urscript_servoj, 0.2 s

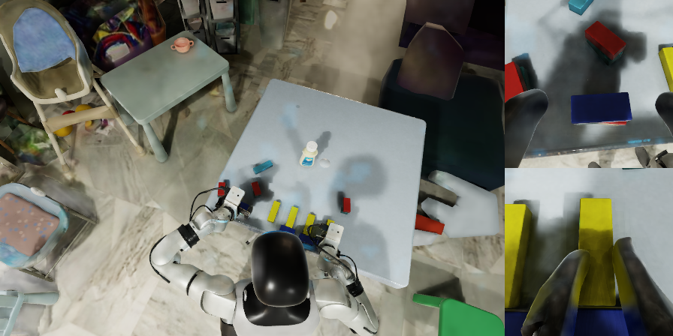R joints 10 -38 -1 -44 75 37 -64, 213 -229 22, 66 -29 -69, -40 -92 0, 26. L joints -63 69 -49 -22 -97 41 30, 322 89 97, 61 -37 -70, -52 -85 -1, 77. Camera -37 54 1019, 47 -1 -88, -3 -100 0
servoj([0.1696, -0.6631, -0.0192, -0.7654, 1.3009, 0.6410, -1.1148]) # right
rq_move(170) # right
servoj([-1.1031, 1.2120, -0.8507, -0.3857, -1.7011, 0.7198, 0.5227]) # left
rq_move(4) # left

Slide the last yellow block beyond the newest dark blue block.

servoj([0.1796, -0.6593, -0.0141, -0.7700, 1.2895, 0.6363, -1.1098]) # right
rq_move(118) # right
servoj([-1.1066, 1.2045, -0.8507, -0.3899, -1.7025, 0.7197, 0.5270]) # left
rq_move(0) # left
